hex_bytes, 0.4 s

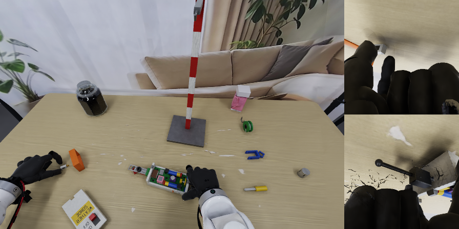R 71 594 197, -48 87 13, -27 -1 -96, 70, tips -15 -97 213, 1 -189 207, -4 -128 129, 4 -129 100, 23 -132 101. L -462 601 273, 66 69 29, -40 0 92, 22, tips -13 145 193, -2 167 185, -21 139 96, -6 135 87, 10 128 81. Camera 621, -1 74 68, 100 1 0

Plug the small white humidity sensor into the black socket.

800800800800800800B9D80080080080080080080080080080080080080080080080E80682F800800800C81800800800800800800800800800800800800800800800
